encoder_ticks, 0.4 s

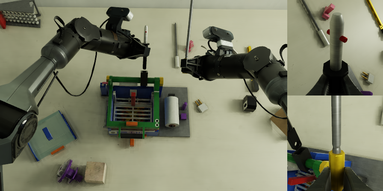R joints 8 99 -68 47 44 -27, 399 -142 168, 38 55 -74, 17 -83 -53, 15. L joints -24 124 -100 -52 47 32, 455 -19 161, 26 -70 -67, -50 -69 53, 14. Camera 3 2 849, 42 -3 -91, 0 -100 4
2141,3176,1276,2588,2545,1746,15,1772,3458,915,1462,2578,2410,14

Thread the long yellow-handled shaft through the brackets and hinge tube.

2148,3168,1291,2644,2522,1720,0,1772,3458,915,1462,2578,2410,0
